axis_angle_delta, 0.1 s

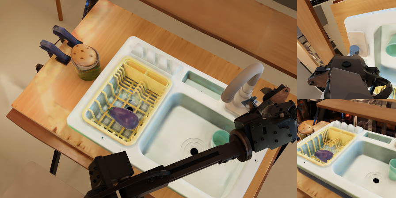R 412 -214 139, 58 23 -78, -80 32 -50, 26. Camera 52 -165 790, 36 20 -91, 48 -87 0

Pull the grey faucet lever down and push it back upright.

position: 0.8 -0.2 -0.3; rotation: 0.23 0.94 0.24 2.3; gripper: 2.6
